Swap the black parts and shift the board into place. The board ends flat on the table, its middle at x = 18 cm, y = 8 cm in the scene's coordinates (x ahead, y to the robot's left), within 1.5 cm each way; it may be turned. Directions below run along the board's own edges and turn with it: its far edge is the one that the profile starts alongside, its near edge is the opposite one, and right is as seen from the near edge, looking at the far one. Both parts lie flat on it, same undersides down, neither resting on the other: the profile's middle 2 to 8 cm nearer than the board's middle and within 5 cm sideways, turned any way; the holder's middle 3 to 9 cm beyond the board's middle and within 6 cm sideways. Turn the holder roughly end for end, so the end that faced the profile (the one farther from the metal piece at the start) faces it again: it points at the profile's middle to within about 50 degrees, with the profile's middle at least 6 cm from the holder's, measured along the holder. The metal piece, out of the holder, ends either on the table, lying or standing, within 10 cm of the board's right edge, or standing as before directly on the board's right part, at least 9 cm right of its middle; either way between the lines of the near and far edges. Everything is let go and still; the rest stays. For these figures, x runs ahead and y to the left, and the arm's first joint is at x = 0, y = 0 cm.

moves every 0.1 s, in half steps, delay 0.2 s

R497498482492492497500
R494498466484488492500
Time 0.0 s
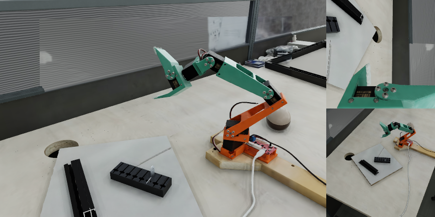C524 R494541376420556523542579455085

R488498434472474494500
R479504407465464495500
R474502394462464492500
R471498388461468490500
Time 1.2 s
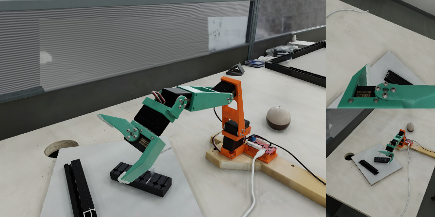C524 R482553316443566451578525443085

R485550459478506500500
R491562473491504495500
R497564497506504489500
R498548505507504491500
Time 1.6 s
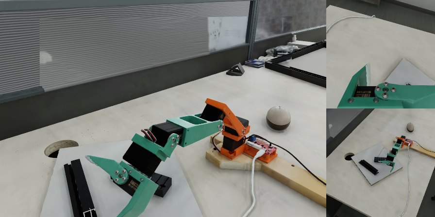C524 R480563306445563445578516440085

R500536506506502493500
R499526507504504494500
R497512508
R496506506
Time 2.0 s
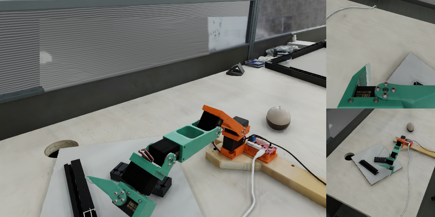C524 R479569306447565446579515440085

R496506506
R496508506
R496508506
R498508505
R496504506
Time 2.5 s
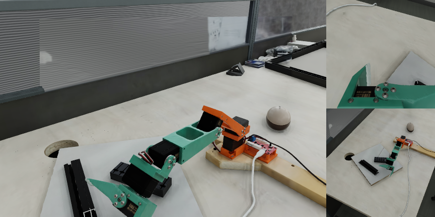C524 R480570306447566447579515440085

R496504506
R497504503
R498506505
R496506506
R496506506
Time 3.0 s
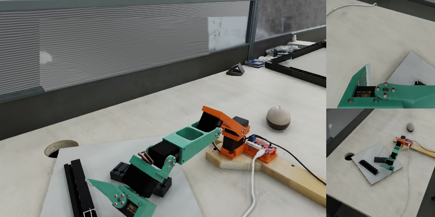C524 R479570306447566447579515440085

R498506505
R498504505
R498506505
R496504506
R496504506
R496506506
R496506506
R496506506
R498506505
R497506508
R496506506
R496506506
R498506505
R498506505
R499520509505504491500
R500538515511508485500
R499544513507506486500
R496536506502504495500
R494524528513508488500
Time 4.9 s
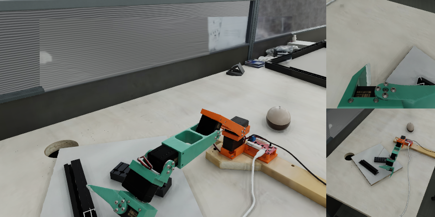C524 R480574307450570449579513440085

R493520552524512479500
R499518561534504477500
R507512558539494480500
R509512570541492474500
